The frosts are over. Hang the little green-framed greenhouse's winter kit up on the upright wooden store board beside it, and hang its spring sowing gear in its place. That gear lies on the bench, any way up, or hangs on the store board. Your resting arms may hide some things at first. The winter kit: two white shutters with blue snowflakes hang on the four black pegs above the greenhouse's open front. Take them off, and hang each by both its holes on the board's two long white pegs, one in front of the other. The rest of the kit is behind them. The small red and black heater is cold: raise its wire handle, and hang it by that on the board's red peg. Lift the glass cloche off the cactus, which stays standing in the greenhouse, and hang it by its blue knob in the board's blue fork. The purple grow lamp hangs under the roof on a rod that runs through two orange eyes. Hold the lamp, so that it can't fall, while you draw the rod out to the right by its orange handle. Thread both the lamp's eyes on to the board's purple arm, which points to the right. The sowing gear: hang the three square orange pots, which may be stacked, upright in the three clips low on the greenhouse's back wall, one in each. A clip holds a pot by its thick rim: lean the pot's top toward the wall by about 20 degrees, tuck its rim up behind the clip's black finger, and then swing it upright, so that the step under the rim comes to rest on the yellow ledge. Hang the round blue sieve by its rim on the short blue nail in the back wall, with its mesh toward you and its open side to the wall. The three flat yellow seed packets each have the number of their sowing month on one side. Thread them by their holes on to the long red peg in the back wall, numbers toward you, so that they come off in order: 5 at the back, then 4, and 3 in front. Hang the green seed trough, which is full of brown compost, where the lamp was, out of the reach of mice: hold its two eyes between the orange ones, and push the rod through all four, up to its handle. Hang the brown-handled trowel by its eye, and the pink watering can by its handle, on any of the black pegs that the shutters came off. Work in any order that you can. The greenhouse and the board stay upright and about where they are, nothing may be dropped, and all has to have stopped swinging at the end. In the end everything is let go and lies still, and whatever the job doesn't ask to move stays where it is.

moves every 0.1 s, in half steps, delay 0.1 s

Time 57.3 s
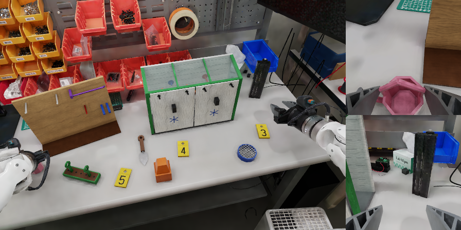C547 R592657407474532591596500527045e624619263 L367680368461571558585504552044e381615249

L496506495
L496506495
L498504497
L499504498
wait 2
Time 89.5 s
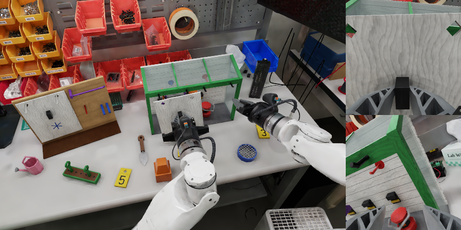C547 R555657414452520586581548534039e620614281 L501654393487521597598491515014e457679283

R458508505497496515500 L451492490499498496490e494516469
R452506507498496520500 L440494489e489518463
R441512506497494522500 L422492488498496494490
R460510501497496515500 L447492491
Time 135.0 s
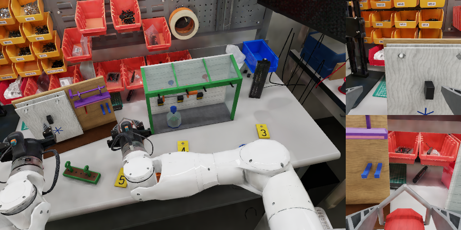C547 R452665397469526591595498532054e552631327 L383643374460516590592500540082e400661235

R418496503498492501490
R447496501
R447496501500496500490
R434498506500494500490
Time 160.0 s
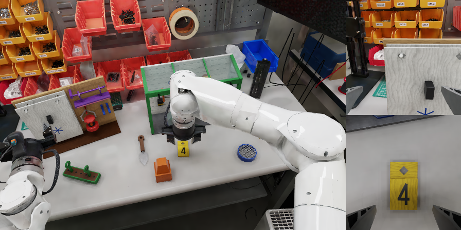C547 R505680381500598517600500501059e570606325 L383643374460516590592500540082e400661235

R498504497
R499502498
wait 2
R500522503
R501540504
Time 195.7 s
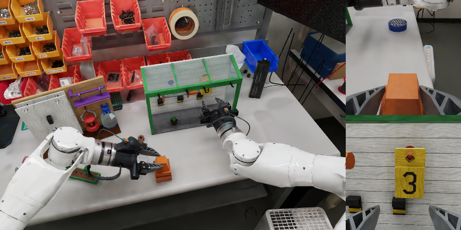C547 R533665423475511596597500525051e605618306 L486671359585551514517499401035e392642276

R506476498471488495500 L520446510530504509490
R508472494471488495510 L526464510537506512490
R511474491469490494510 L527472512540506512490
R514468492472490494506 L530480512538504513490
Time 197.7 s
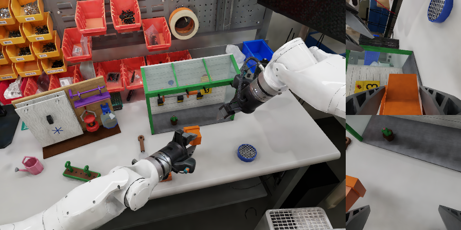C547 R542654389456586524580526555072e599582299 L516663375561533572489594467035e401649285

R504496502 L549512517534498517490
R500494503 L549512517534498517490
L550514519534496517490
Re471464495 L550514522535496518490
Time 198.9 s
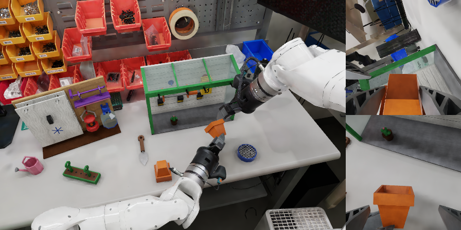C547 R543654390457587524580525554072e590571298 L537669384550505586462591517035e424659299

L512502509509500505490
Re473478498 L512500509508498504490e518516496
Re469476499 L513500507508498504490e521520494
R504500502 L508500507
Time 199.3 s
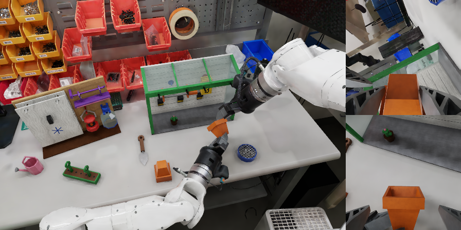C547 R542654390456586524580526554072e588570298 L540669385549502587458588522035e427660299

L501496507
L499494506
L500494503
L500494503
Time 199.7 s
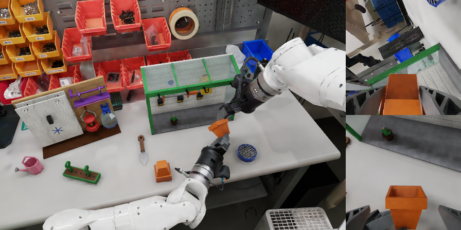C547 R543654390456587524580525555072e586569298 L540670386549501587457588523035e429662299

L500496503
L498496501
hold
hold
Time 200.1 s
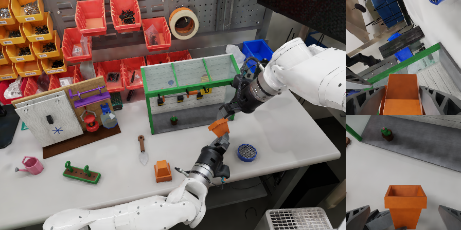C547 R543654390456587524580525554072e586568298 L540669386549501587458588523035e429662299

hold
hold
R494516502
R489530506
R487540503
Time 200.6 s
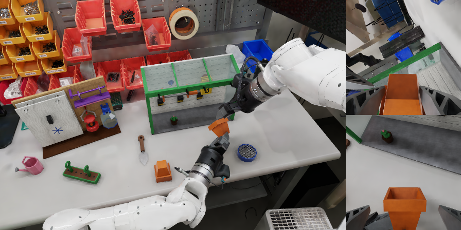C547 R542655391456586525580525554072e585568298 L540669386549501587458588523035e428662299

R487536500496500498500
R492524499e479498512
R494518499e479496509
R497518502
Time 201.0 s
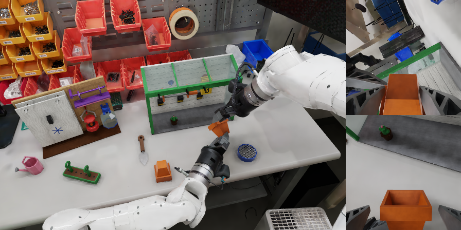C547 R540660391456587524580525554072e583569301 L540669386549501587458588523035e428662299

R494518502
R496520501
R494518502
R494516502
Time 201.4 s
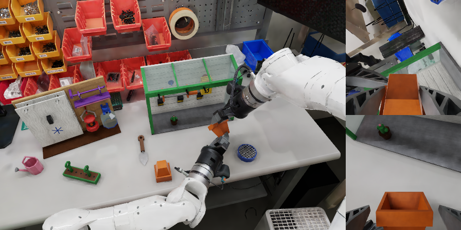C547 R539662392457587524580525554072e582570302 L540669386549501587458588523035e428662299

R497512500
R499506498
R500504500500500500460
R499504498500500500460
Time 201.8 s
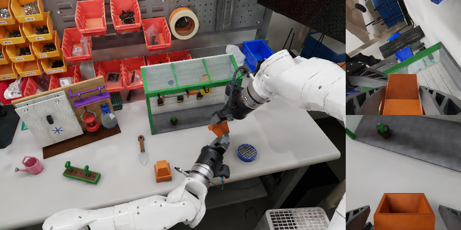C547 R538663392457587524580525554066e581570303 L540669386549501587458588523035e428662299

R500504497500500500460e493496501
R500504497499500498460
R500502497499500498460
R500502497500500500460
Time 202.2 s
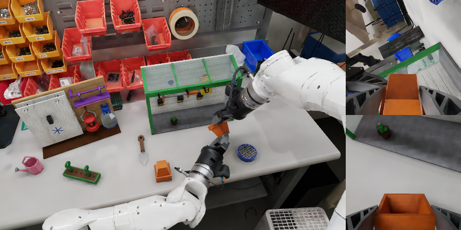C547 R538664392457587524580525554055e580570303 L540669386549501587458588523035e428662299

hold
hold
hold
hold
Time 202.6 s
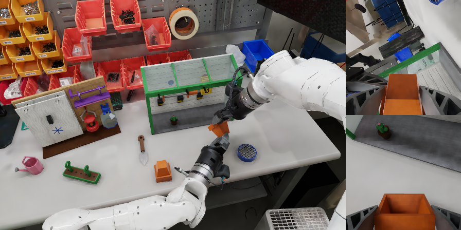C547 R538664392457587524580525554055e580570303 L540669386549501587458588523035e428662299

L501498502501500502514
L501498502501500502512
L501498502501500502511
R500498503 L502504499
R500498503 L502504499
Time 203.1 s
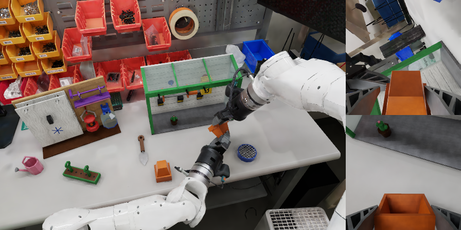C547 R538664392457587524580525554054e580569303 L540669386549501587457587523046e428661299

R500498503 L502504499
R500498503 L502504499
L486502473
L471502447
L475504449
L468504454487500493500e464516457
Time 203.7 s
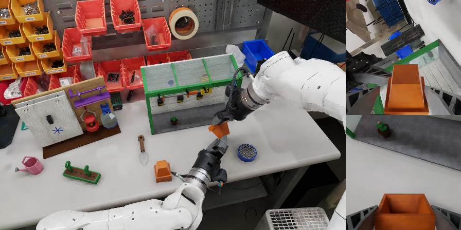C547 R538664392457587524580525554054e580569303 L537669381549501587457587523046e424661296

L454500455476500489500e454516448
R495508519514508502490 L446494467468498485500
R490514539528516503490 L451490480466498483500
R486518537531518506490 L455488485466498483500
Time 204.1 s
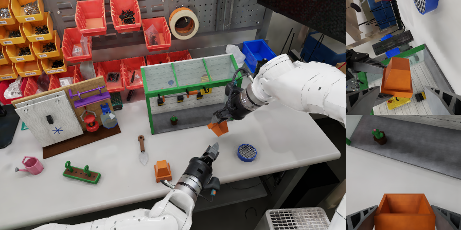C547 R538665396458584533582521553055e581569302 L529670373549513586464593507046e416662289

R486518537533518507490 L455492485465498484500
R487520538532518505490 L455490485465498484500
R484522535531518506490 L453492486465496484500e469494471
R484524538531518506490 L454492487465496484500e472494471
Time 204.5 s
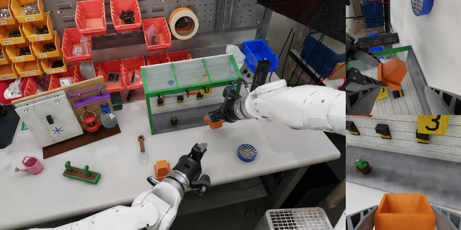C547 R535667406461571559588511546055e585570301 L520669370550530581474595481046e408659285

R484530535529518505490 L454492487465496484500
R484530538529518505490 L454492490468496485500
R483532539529518505490 L454494490468498485500
R481534540530518502490 L454496490466496486500
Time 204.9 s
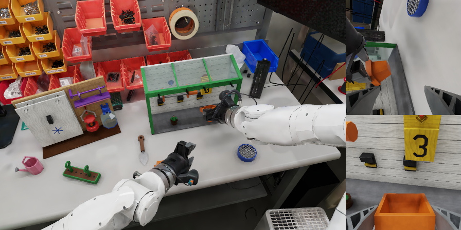C547 R533669417467551579594505535055e583576307 L512669367553544572484589457046e404657280

R478536543530518502490 L453494492464496487500
R475536545530518502490 L454496490466496486500
R476536547530520502490 L451498496466494486500
R481530525516510500490 L452502494464494487500
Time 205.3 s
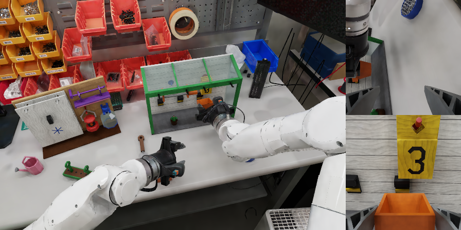C547 R530672427479529593598501521055e575586317 L503669364557556560493576435046e400654277

R487524503 L451498496464494487500
R502506499 L451500496464494487500
Re514506499 L452498497467494488500
Re514508499 L452500497466494486508
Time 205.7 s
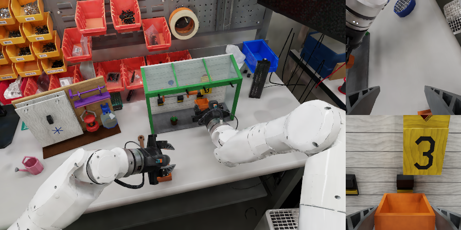C547 R527675429481525595598500520055e571591321 L495670361561565545502556417046e398652276

R506502501 L452500497464494487508
L452500497464492487505
L453500496466492486500
L472500499481496492500
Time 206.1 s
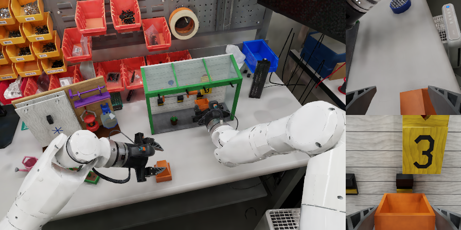C547 R528675429481526595598500519055e572592321 L486671359566569530509533406053e396650277

L473500501482496494500e488478501
L475502494478496492500e487474503
L468506498477496493500
Re514508499 L482504496486498496500
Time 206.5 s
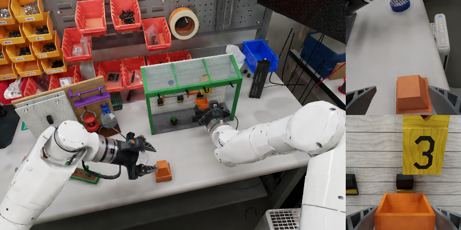C547 R528675429481525595598500519055e572592321 L481671359570568522513518402053e395647277

Re514508499 L486502498490498497500
L486502496489498496500
L483502498486496496500e489478499
L483502498486496496500e487474500
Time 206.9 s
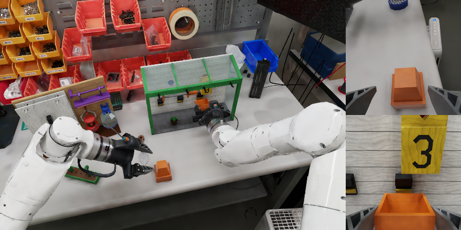C547 R528675429482526595598500519055e574593321 L478671358572568517514509401053e394646277

L480504498488498497500
L485506497489498496500
L492502499493498498500
L496502498e496490498
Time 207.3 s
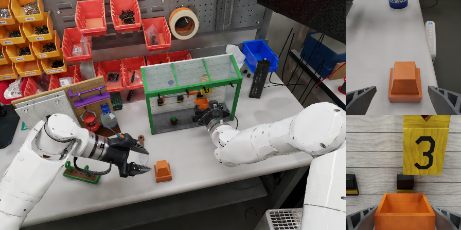C547 R528675429481525595598500519055e574593321 L476672358573567513516501401053e393643278

hold
hold
hold
hold
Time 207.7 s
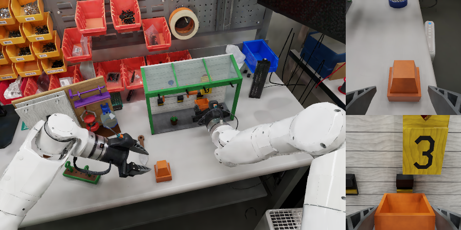C547 R528675429481525595598500519055e574593321 L475672358573567512516500401053e393642278

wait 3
R499500506
R499500511
R496500514
R494500515
R494500512
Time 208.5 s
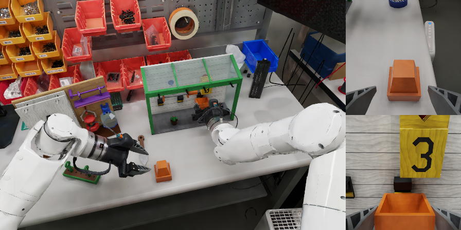C547 R528675431482525595598500519055e574594321 L475672358573567512516500401053e393642278

R496498508
R495496504
R494492502
R494490502
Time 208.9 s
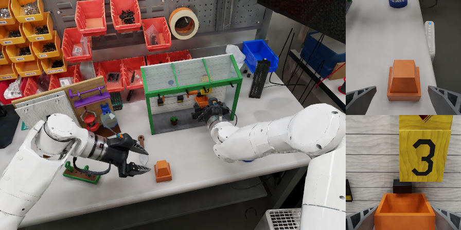C547 R528675433482526595598500519055e573594321 L475672358573567512516500401053e393642278

R495488504504500502490
R497490502
R497498500508498501490
R497498500511498501490
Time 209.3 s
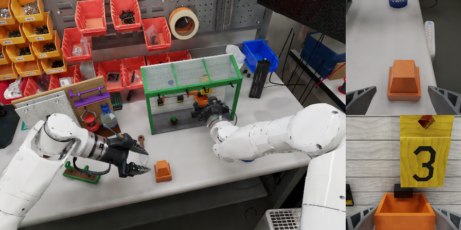C547 R527673433482523595598500519055e573595322 L475672358573567512516500401053e393642278

R500504500511500501490
R498506501511500501490e505530506
R497508500512500503490e508536507
R500508500514500504490
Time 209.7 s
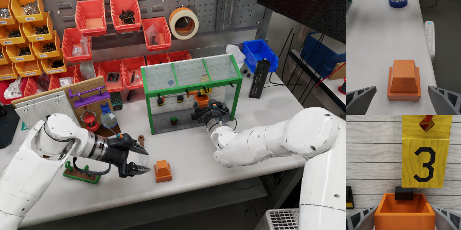C547 R527673433481515597598499519055e573599323 L475672358573567512516500401053e393642278

R500508500514500504490
R500510500514500502490
R498510501514500502490e505546506
R497512500514500502490e511552504
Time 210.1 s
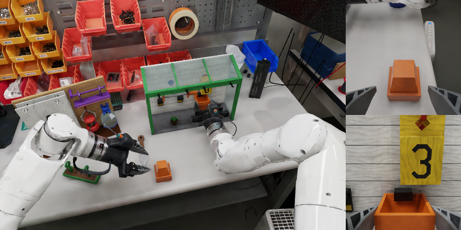C547 R527674433481504598598500519055e572605325 L475672358573567512516500401053e393642278

R500508500508500504490
R500506500
hold
hold
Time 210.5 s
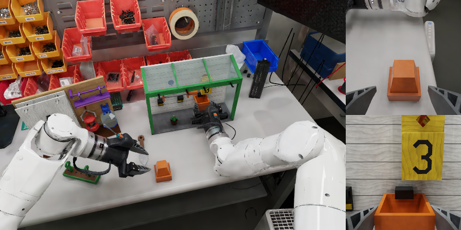C547 R527675433481498598598500519055e573611325 L475672358573567512516500401053e393642277

hold
R500502500503500500490 L514512502503500488500
R500504500506500501490 L525526503504500476500
R497504500504500499514 L532538502502500473500
R497502500502500499507e523522494 L537534504503500475500
R501502482500500500505e537516489 L537528504500500484500
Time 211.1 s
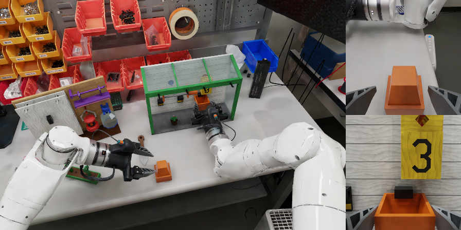C547 R527675433480496598598499520059e573613325 L480677359582555514516501401053e394647274

R516502469 L532524502498498491500
R509506473 L522514503
R504498479 L510508497
R504496479e534512486 L504502499
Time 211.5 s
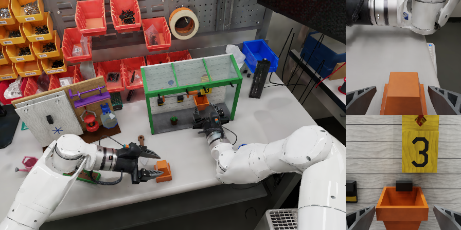C547 R528676429481496598598500519061e578614324 L485680359585550515517500401053e396652274

R504498479e542520482
R514502482
R506504482
R502500483
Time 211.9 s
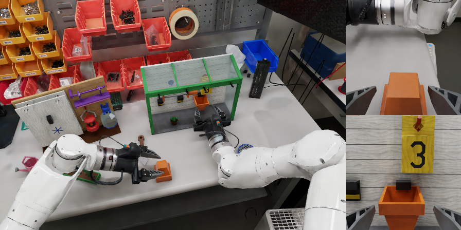C547 R529676425481496598598500519061e583616321 L485680359585550515517500401053e396652274

R500498484e533520484
R503498488e540528479
R511504491 L502500499500502500460
R506504495 L500500500500502500460
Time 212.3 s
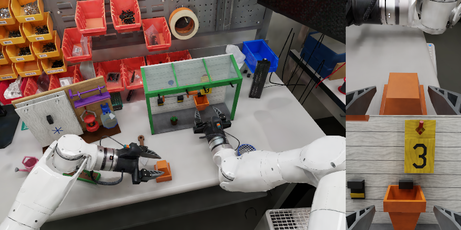C547 R529676423481496598598500519061e587619319 L486681359585550514517500401047e396652274

L498498501500500500460
L498498501500500500464
L500498500500500500464
L500498500500500500464
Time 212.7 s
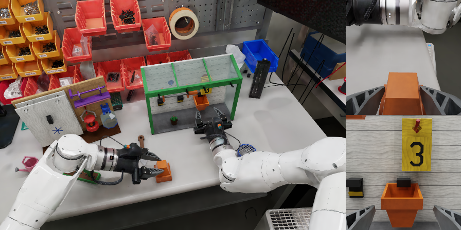C547 R529676422481496598598500519061e588619319 L486681359585550514516500401036e396652274

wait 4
R479486483488500501500 L500490500
R460474468478502502500 L500482500
R446452461478502505500 L500476500
R466462476488500504500e515476490 L500484500
R467464475487500503500e516480488 L500476500
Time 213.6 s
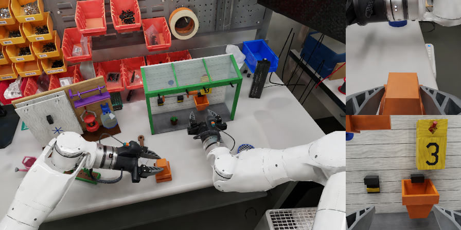C547 R522672416482509598598504518061e590612318 L486678359585550514516500401036e396651275

R466470463478502505500 L500464500
R447456455477498506500 L500452500
R465462472487498503500 L500468500
R466462470487500503500 L498476504508502501490
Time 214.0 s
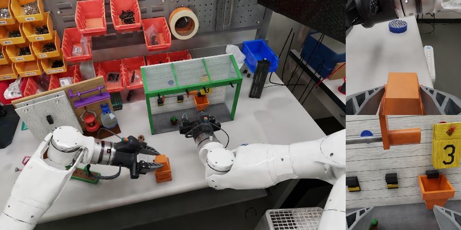C547 R515667409482523596598508516061e592607316 L486671359585550514516499401036e396650276

R465468459480502503500 L497478505514506502490
R450454453478498505500 L493476508520506502490
R462464468487498503500 L495484507514504502490
R464464467487498503500 L497492505514504502490
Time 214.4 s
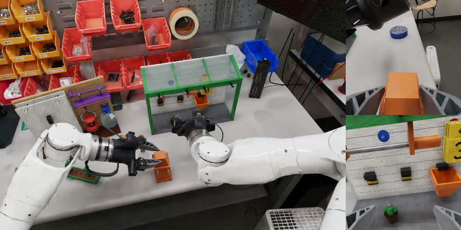C547 R508662401482536592598512514061e592602315 L485667360585549516513509401036e395648276

R460470455478498502500 L497494505520506502490
R450456450477496503500 L493494508524506504490
R466466470487498503500 L495498504515504503490
R468466469487498503500 L495498504514504502490
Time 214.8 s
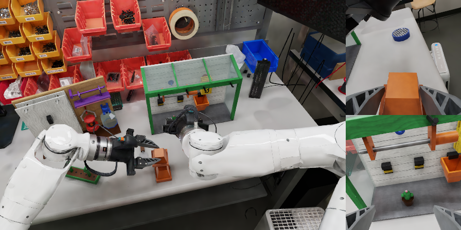C547 R502657393481549585598516513061e590597315 L484665362585549519509523403036e394648275

R466472453476498501500 L495498504522504503490
R458458454477496503500 L494496505524504504490e488490481
R460456455475496504512 L496496501524506504490e488488481
R460458450472498504512 L495498504527506505490
